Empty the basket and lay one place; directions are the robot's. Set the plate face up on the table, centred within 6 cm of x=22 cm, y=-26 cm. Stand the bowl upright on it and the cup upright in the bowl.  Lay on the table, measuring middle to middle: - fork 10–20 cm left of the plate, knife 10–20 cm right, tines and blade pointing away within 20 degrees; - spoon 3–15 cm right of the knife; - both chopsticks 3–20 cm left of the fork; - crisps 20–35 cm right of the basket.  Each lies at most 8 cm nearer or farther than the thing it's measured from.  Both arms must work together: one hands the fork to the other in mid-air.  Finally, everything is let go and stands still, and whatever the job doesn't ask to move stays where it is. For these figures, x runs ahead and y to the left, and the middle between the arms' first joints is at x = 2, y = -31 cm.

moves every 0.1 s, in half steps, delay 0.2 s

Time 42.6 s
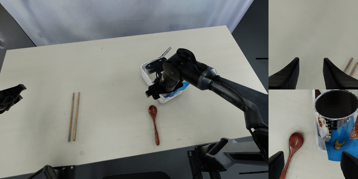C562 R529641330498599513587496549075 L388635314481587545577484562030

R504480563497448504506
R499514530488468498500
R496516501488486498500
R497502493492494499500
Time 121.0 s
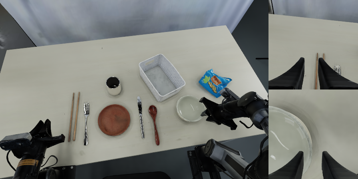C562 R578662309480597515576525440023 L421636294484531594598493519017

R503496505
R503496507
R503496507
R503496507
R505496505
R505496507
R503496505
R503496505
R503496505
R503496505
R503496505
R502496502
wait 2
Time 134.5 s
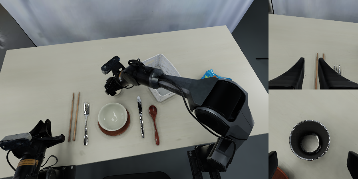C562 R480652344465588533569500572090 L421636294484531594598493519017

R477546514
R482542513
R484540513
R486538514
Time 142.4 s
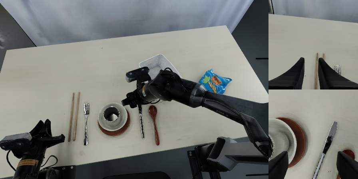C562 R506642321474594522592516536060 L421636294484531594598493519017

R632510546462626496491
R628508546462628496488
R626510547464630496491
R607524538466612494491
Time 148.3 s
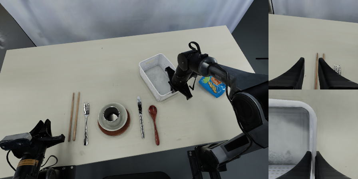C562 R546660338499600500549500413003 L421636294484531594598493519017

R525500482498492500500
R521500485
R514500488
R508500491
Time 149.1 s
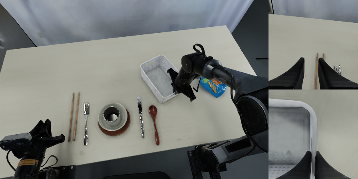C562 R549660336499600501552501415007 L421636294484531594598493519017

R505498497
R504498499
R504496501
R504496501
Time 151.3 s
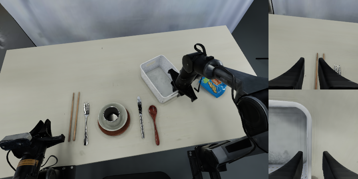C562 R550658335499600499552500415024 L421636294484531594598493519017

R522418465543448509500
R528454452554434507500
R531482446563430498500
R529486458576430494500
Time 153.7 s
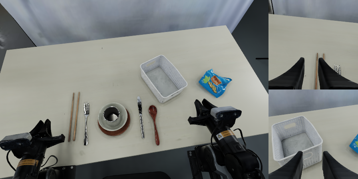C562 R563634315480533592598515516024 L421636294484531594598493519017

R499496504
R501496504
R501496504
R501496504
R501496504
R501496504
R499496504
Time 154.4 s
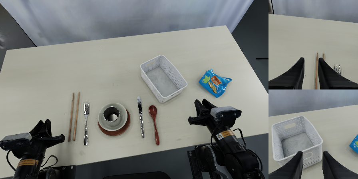C562 R563634315480533592597515516024 L421636294484531594598493519017

R499496504
R499496504
R499496504
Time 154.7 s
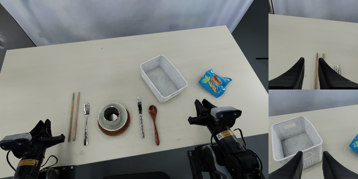C562 R563634315480533592598515516024 L421636294484531594598493519017

done
